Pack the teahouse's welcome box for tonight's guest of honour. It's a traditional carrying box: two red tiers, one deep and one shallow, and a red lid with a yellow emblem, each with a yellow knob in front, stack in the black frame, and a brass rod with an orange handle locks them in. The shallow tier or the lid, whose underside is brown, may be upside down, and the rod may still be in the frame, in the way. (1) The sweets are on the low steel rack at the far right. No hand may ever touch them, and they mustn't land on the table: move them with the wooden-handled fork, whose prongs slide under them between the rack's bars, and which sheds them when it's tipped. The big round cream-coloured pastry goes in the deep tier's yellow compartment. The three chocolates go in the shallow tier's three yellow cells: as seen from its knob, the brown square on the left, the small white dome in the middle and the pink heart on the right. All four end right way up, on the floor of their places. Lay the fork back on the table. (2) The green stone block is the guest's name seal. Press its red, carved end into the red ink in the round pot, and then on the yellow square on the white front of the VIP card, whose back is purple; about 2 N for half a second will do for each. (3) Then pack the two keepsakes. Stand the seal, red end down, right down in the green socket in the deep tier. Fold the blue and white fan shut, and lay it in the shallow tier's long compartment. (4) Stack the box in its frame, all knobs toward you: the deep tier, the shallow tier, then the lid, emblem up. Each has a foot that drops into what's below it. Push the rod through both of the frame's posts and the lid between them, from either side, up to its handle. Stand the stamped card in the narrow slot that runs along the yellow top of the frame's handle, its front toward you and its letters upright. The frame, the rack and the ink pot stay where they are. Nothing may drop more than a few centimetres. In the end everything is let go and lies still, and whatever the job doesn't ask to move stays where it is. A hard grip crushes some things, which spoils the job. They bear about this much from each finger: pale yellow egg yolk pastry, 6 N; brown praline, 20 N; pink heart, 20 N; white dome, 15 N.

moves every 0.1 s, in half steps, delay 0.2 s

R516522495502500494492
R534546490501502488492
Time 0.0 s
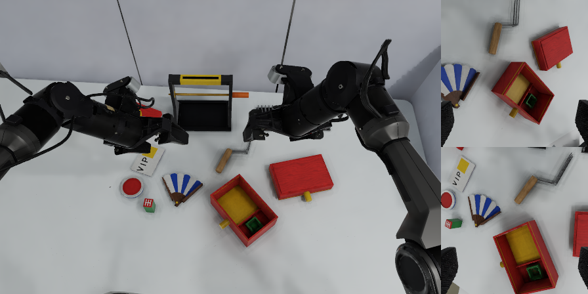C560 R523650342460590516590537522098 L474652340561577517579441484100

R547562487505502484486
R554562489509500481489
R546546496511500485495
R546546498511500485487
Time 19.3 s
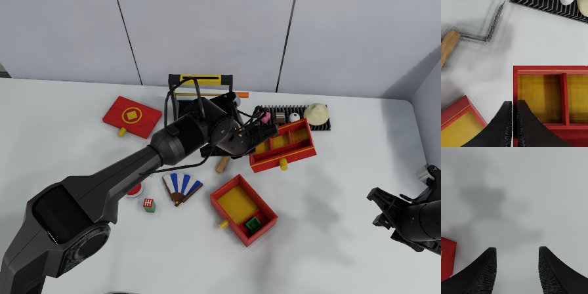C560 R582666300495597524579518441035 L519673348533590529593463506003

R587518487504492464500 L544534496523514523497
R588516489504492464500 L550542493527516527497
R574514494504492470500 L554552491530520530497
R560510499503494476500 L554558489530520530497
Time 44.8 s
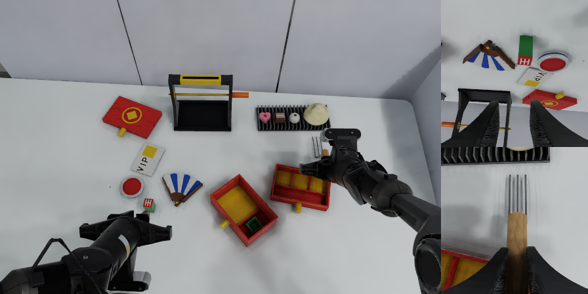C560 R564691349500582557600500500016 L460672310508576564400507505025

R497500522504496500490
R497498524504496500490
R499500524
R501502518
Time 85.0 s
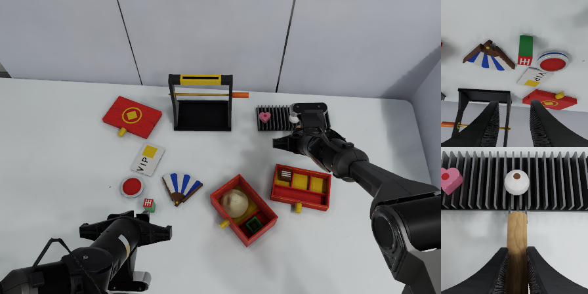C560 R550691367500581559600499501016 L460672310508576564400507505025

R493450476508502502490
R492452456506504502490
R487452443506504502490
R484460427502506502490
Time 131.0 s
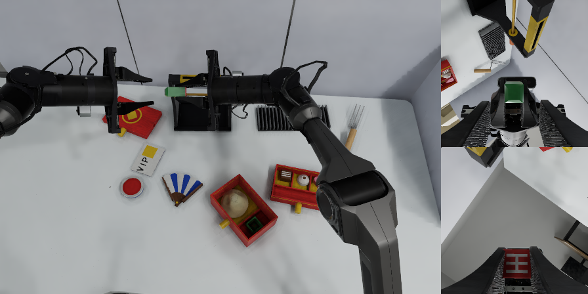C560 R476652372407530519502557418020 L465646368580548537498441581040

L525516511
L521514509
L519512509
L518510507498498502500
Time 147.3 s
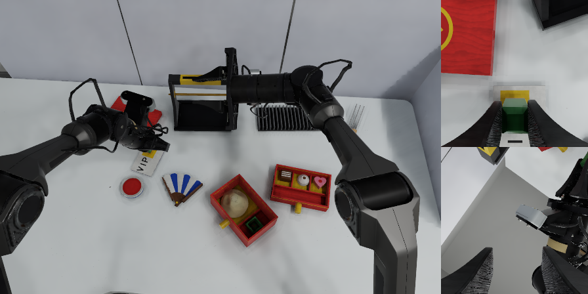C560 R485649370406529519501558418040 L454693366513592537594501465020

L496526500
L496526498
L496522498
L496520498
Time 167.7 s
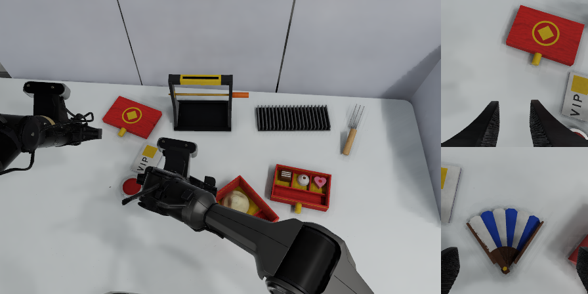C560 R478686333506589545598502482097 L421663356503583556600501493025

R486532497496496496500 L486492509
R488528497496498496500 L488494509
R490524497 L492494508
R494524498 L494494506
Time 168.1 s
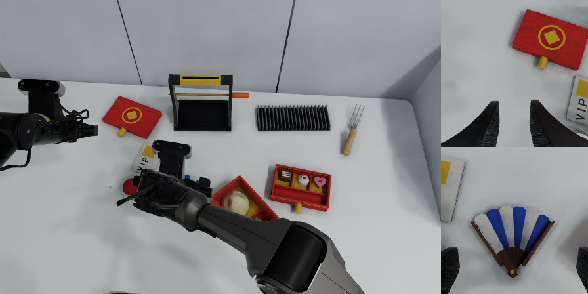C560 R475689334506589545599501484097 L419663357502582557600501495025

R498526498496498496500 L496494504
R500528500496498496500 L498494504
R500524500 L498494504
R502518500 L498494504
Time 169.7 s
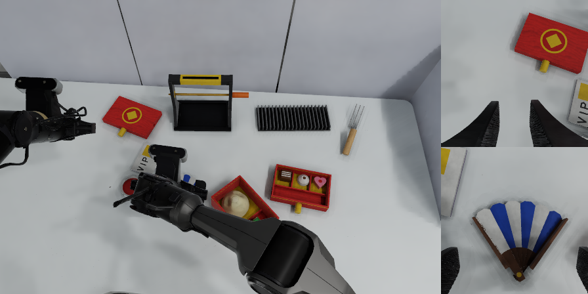C560 R474694334507590543599500485097 L418662358502582557600501495025

R502514506
R505528510
R503526510
R503528510500502500500
R505528510
R503526510
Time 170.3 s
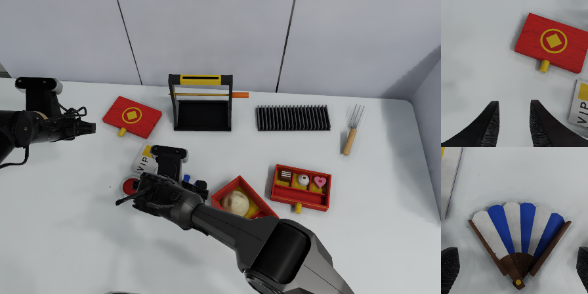C560 R474698335507590542599499485097 L418662358502582557600501495025

R503520510
R501516510
R501516510
R503516510
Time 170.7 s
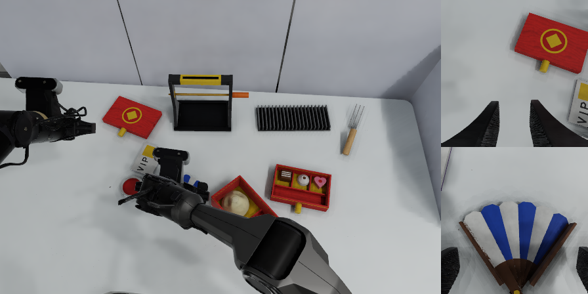C560 R475702336507591542599499485097 L418662358502582557600501495025

R500512508
R502508508
R502506508
R502504506
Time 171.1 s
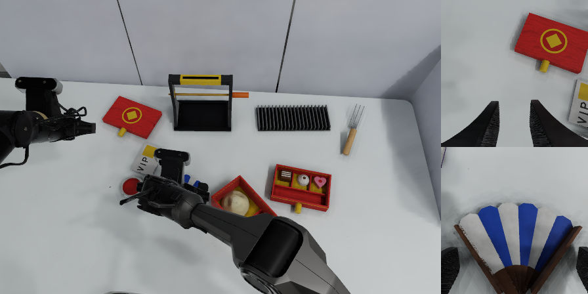C560 R475704337507591542599499485097 L418662358502582557600501495025

R502504504
hold
hold
R502500502502502498460
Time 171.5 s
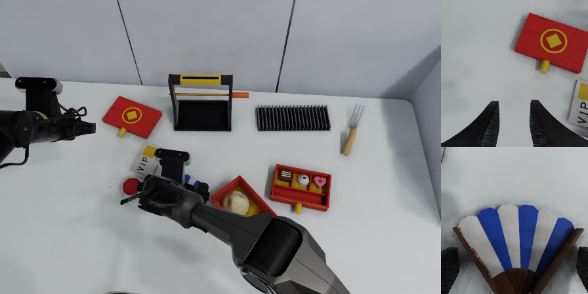C560 R475705337507591542599500485097 L418662358502582557600501495025

R502502502502502498460
R502502500500502498460
R498498500500500500460
R498498500500500500460
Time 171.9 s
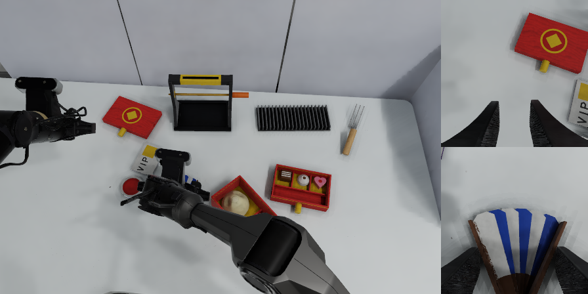C560 R475705338507590543599499484040 L418662358502582557600501495025

R498498500500500500469
R498498500500500500480
R498498500500500500480
R500498500500500500480
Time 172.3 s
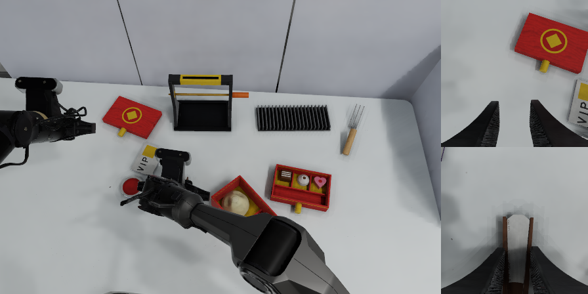C560 R475705338507590543599500484021 L418662358502582557600501495025

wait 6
R500486498
R498476496
R506456498500496500490
R512438499500490502490
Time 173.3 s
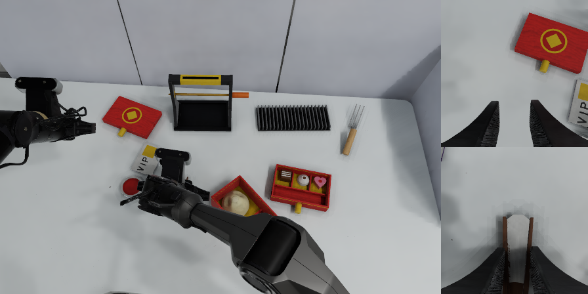C560 R476704338509590543599499483021 L418662358502582557600501495024

R526428499498480504490
R542428496498472502490
R558436497498464502490
R562442499498456506490
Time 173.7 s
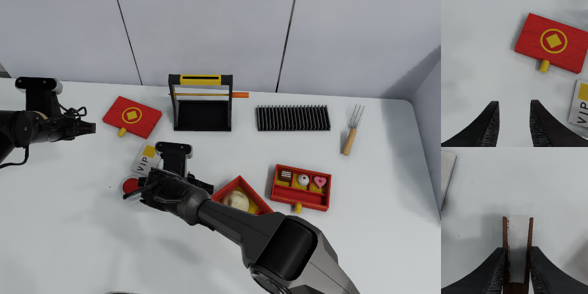C560 R481692337504591542600498494021 L418662358502582557600501495024

R566450497498450506490
R568458496498448508490
R568464496500448508490
R566468499500448508490
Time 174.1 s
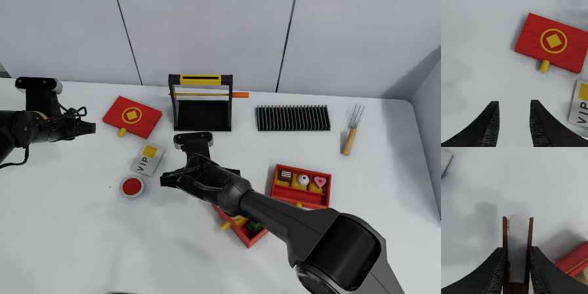C560 R492685337493592539599500517021 L418662358502582557600501495024

R566474499500448506490
R566478499500448506490
R568482496502448508490
R570486496502448508490
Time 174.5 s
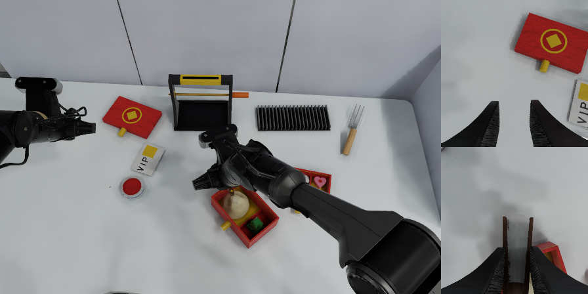C560 R505681336480592533590504544021 L418662358502582557600501495024

R570490496502448508490
R570494496502448506490
R572502492500448506490
R572508490498448504490
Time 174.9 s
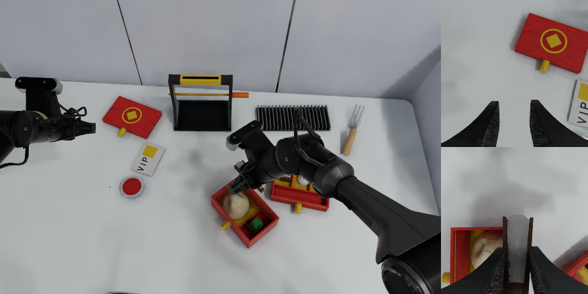C560 R518679336468592524574508567021 L418662358502582557600501495024

R572514490498448506490
R572520490496448506490
R566526493498452506490
R558528493498458506490
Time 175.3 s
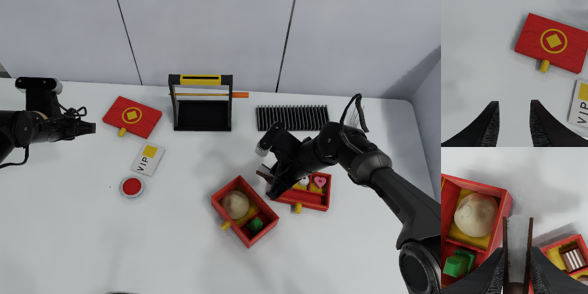C560 R531681335460591512551511585021 L418662358502582557600501495024

R544526496498466504490
R534524498498474504490
R526520499500480504490
R520518499500484504490
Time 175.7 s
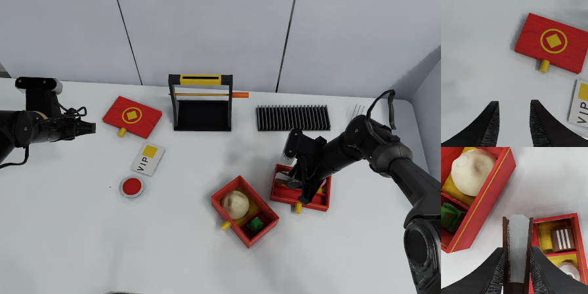C560 R541686334457590502531513594021 L418662358502582557600501495024

R516516499500486504490
R512512499498488504490
R506508500498492504490
R504508500500494502490
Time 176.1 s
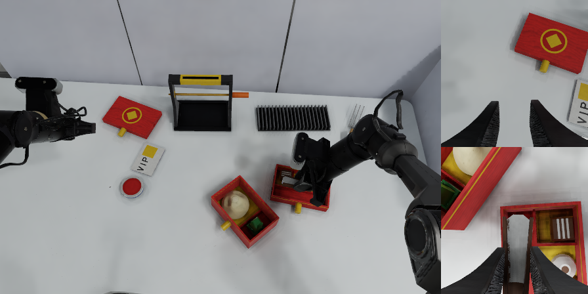C560 R544688334456590498524513596021 L418662358502582557600501495024

R506512500500494502490
R508514502500494502490
R508514502
R504508502
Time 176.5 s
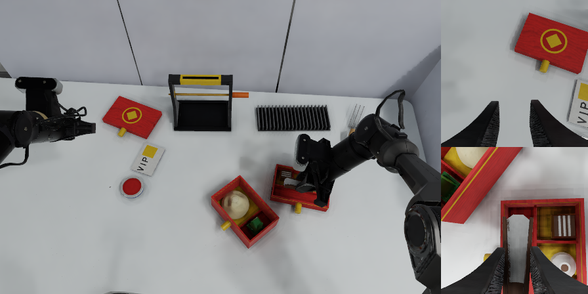C560 R545689334456590497520514597021 L418662358502582557600501495024

R502504500
hold
hold
hold
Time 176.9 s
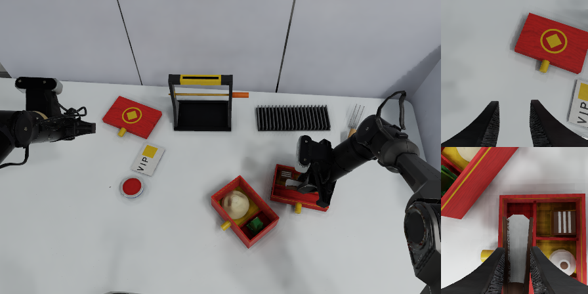C560 R546690334456590496520513597021 L418662358502582557600501495024

hold
hold
hold
hold
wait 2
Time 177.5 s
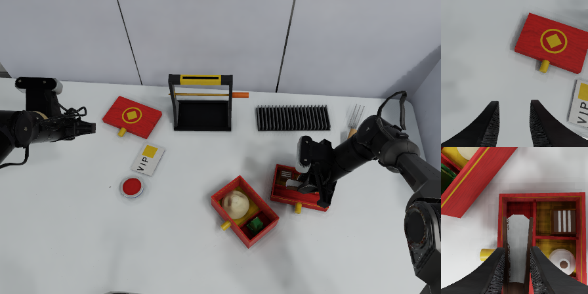C560 R546690334456590496519514597021 L418662358502582557600501495024

hold
hold
R498510500498500502490
R496520498
R496528498500500504490
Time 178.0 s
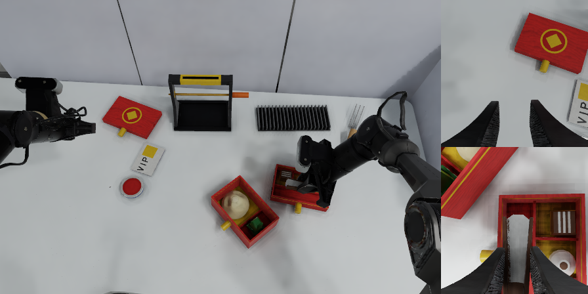C560 R546691334455589496519514597021 L418662358502582557600501495024

R498532500
R500534502
R502532502
R502526502
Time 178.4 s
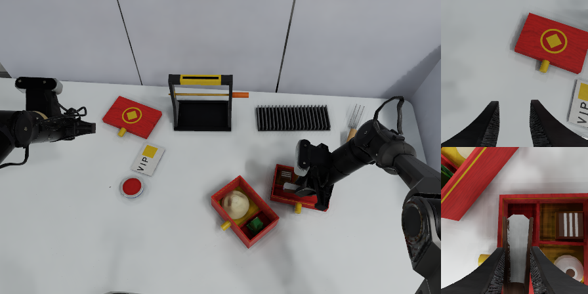C560 R545695333453588495519515597021 L418662358502582557600501495024

R502522502
R502516502
R502514502
R502508502
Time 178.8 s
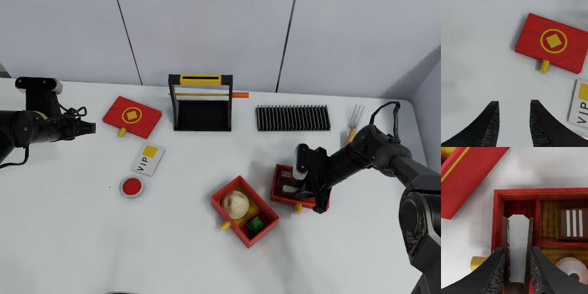C560 R545699333453588495519515597021 L418662358502582557600501495024

R502506500
R502504500500502500514
R502504500500502500507
R502504500
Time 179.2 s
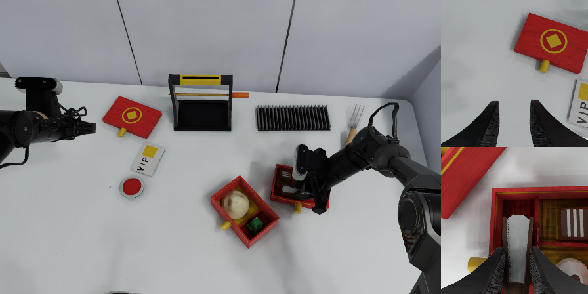C560 R545699333453588495519515597023 L418662358502582557600501495024

R502504500
hold
hold
hold
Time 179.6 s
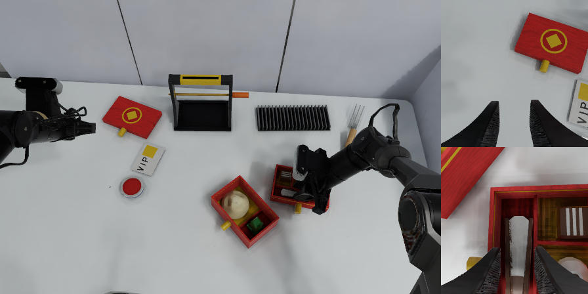C560 R545699333453588496519515597028 L418662358502582557600501495024

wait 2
R500492500
R500484500
R498472500
R498460500
R498452500
R500452500
R500460500
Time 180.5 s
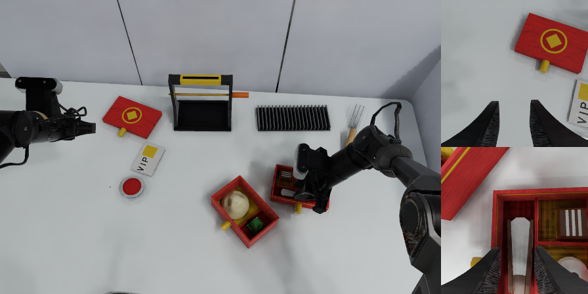C560 R545696333452588496520515597028 L418662358502582557600501495024

R500466500
R500476500
R500482500
R500486502
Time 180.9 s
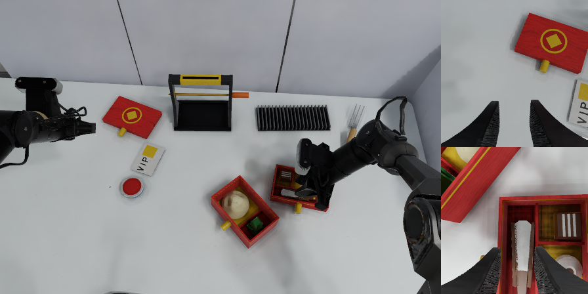C560 R545692333452588496520515597028 L418662358502582557600501495024

R500486502
R500486502
R498488502
R498490500
R500494500
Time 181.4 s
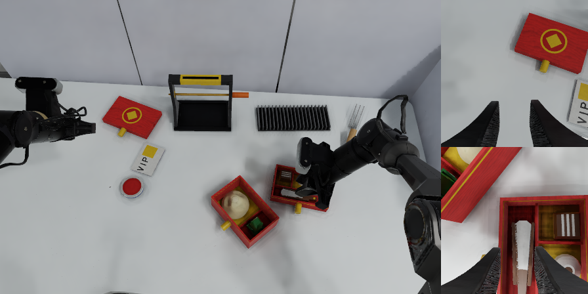C560 R545691333453588496520515597028 L418662358502582557600501495024

hold
hold
hold
hold
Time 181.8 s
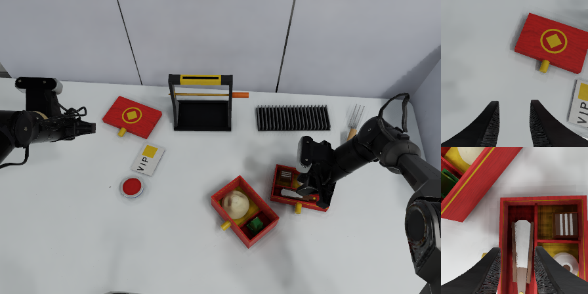C560 R545690333453588496520515597028 L418662358502582557600501495024

L525508485500506500500
L553516471500514500500
L549516471498514500500
L556514467498516500500
L562514463500518502500
L570516458500520502500
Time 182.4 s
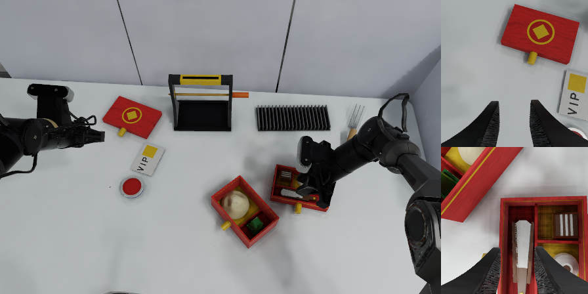C560 R545690333453588496520515597028 L426665354506583556599501487024

L572518454500520502505
L574520454498520500505
L576520452498522500500
L552514465500516500500
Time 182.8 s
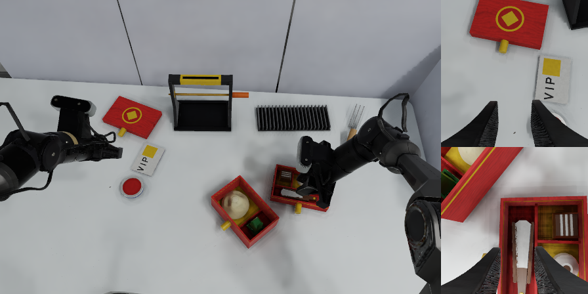C560 R545690333453588496520515597028 L436669348511583554597502477029

L552514465500516500500
L560516461500516500500
L572520454498520500500
L552514463498514500500
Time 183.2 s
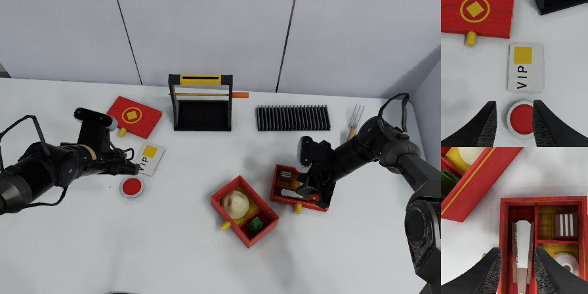C560 R545690333453588496520515597028 L446672343517584552594502467029

L552516463498516502500
L560520459498518502500
L572526452498520502500
L552524463496514500500
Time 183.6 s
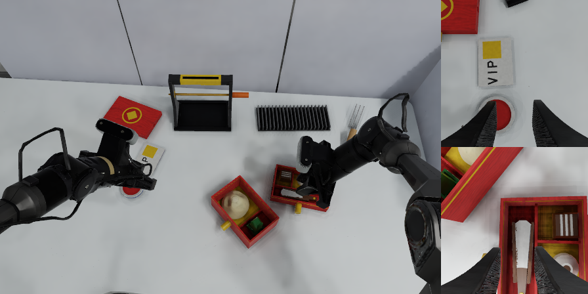C560 R545690333453588496520515597028 L456674337521584550591502458029

L550526463496514502505
L558526459496518502505
L569530450496520502500
L550524461496516502500
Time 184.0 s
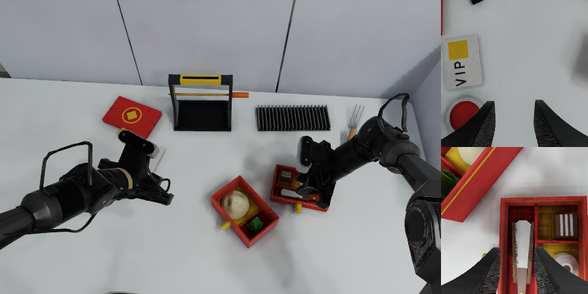C560 R545690333453588496520515597028 L466677332526585547586502449033

L550524461496516502500
L556526457496518502500
L570528452496520502500
L552520465498514500500
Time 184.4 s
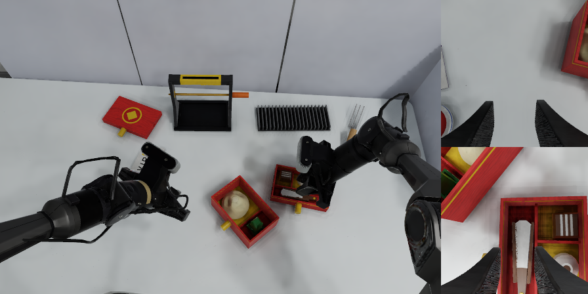C560 R545690333453588496520515597028 L476681325529586542580502440033

L554516467498514500500
L560518465498518500500
L566520460498520500500
L552516467498516500500
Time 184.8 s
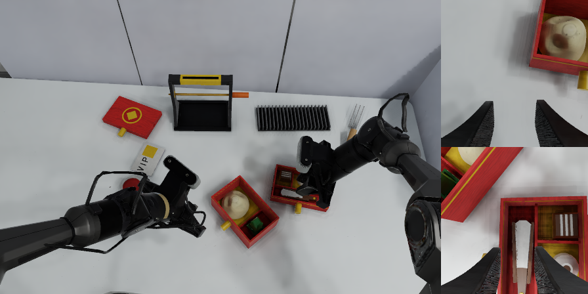C560 R545690333453588496520515597028 L487685319533587537573501432033

L545514472498512500500
L539512474500512500500
L535510476500510500500
L529508478500508500500
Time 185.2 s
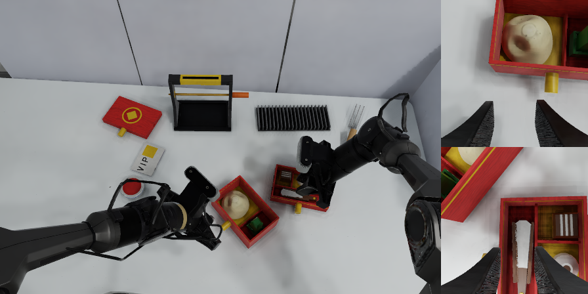C560 R545690333453588496520515597028 L493687315536587534569501427033

L525506483498508500500
L519506487498506502500
L517506487500506502500
L515506485
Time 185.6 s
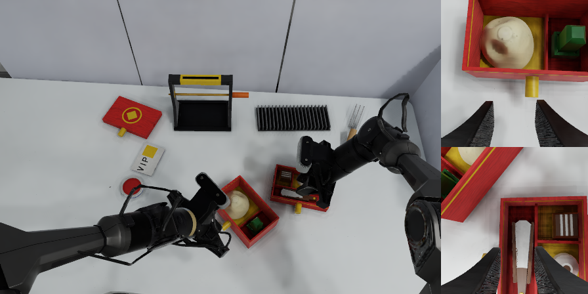C560 R545690333453588496520515597028 L498688313537587533565501424033

L513508483498504502500
L513506485498506502500
L509504489
L505504490
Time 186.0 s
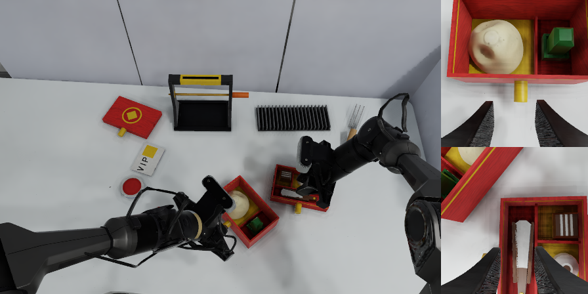C560 R545690333453588496520515597028 L500689312538587532564501423033

L502504492
L500504492
L500504492
L500502492
